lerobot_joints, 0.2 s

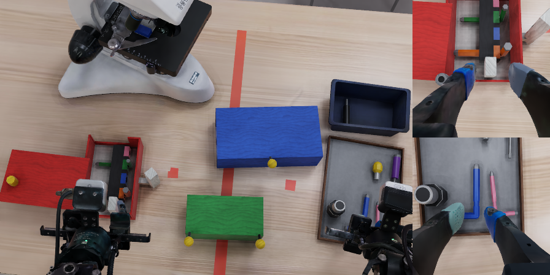R joints -22 38 -12 97 42 -22 -30, 223 -246 50, 53 -7 -85, -14 -99 0, 25. L joints 33 -33 16 106 -31 24 15, 208 193 71, 71 2 -70, 3 -100 0, 33. Camera 37 13 890, 35 3 -94, 9 -100 0
{"right_j1.pos": -22.0, "right_j2.pos": 38.1, "right_j3.pos": -12.4, "right_j4.pos": 96.6, "right_j5.pos": 41.9, "right_j6.pos": -22.4, "right_j7.pos": -29.7, "right_grip.pos": 27, "left_j1.pos": 33.1, "left_j2.pos": -33.3, "left_j3.pos": 16.5, "left_j4.pos": 106.3, "left_j5.pos": -30.8, "left_j6.pos": 24.3, "left_j7.pos": 14.8, "left_grip.pos": 36}

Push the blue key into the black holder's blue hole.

{"right_j1.pos": -21.7, "right_j2.pos": 38.3, "right_j3.pos": -12.3, "right_j4.pos": 96.3, "right_j5.pos": 41.9, "right_j6.pos": -22.5, "right_j7.pos": -29.9, "right_grip.pos": 26, "left_j1.pos": 33.1, "left_j2.pos": -33.2, "left_j3.pos": 16.4, "left_j4.pos": 106.3, "left_j5.pos": -30.7, "left_j6.pos": 24.3, "left_j7.pos": 14.8, "left_grip.pos": 36}
